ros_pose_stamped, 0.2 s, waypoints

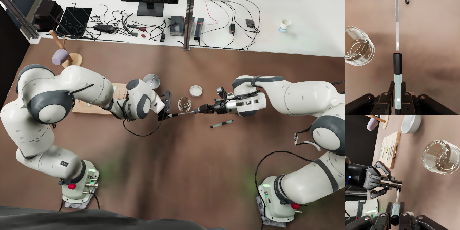R 361 -75 166, -2 89 -45, 23 -44 -87, 14. L 355 84 92, 1 -45 -89, -100 -2 0, 12. Camera -146 23 1168, 43 3 -90, 8 -100 1
right_pose: {position: {x: 0.3614, y: -0.0752, z: 0.1658}, orientation: {x: -0.846, y: -0.104, z: -0.054, w: 0.520}}
right_gripper: {position: 0.0138}
left_pose: {position: {x: 0.3554, y: 0.0837, z: 0.0920}, orientation: {x: 0.695, y: -0.680, z: 0.167, w: 0.163}}
left_gripper: {position: 0.0121}

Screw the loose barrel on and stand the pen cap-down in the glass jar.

right_pose: {position: {x: 0.3614, y: -0.0752, z: 0.1659}, orientation: {x: -0.846, y: -0.105, z: -0.054, w: 0.520}}
right_gripper: {position: 0.0000}
left_pose: {position: {x: 0.3550, y: 0.0729, z: 0.0981}, orientation: {x: 0.695, y: -0.681, z: 0.166, w: 0.162}}
left_gripper: {position: 0.0000}
